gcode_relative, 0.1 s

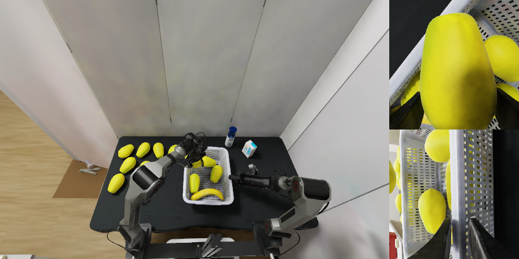R 260 -166 104, 38 77 -52, -3 -55 -83, 14. L 331 36 163, 11 -6 -99, 64 -76 12, 66. Camera -125 70 977, 64 -3 -76, -2 -100 3

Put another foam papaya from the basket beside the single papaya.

T1 G91 G1 X0.0 Y0.0 Z0.0 A0.0 B0.0 C0.0 S5.5
T2 G91 G1 X-4.9 Y10.2 Z0.2 A0.6 B0.2 C-1.8 S45.4
